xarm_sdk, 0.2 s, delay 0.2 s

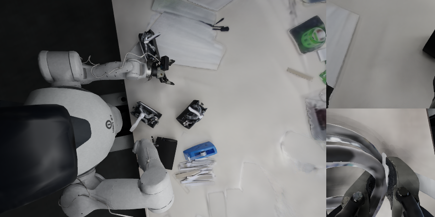R 170 -218 27, -15 -23 -96, -94 35 7, 10. L 453 231 221, 95 -17 -26, -16 -99 3, 120. Camera 341 14 1036, 1 3 -100, 99 -16 1
right.set_servo_cartesian([170.0, -217.7, 27.5, 176.1, -15.4, -109.3])
right.set_gripper_position(71)
left.set_servo_cartesian([452.6, 231.2, 221.3, 173.8, -74.8, -3.5])
left.set_gripper_position(850)

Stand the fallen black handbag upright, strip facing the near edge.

right.set_servo_cartesian([170.8, -217.7, 62.6, 176.1, -15.3, -109.4])
right.set_gripper_position(0)
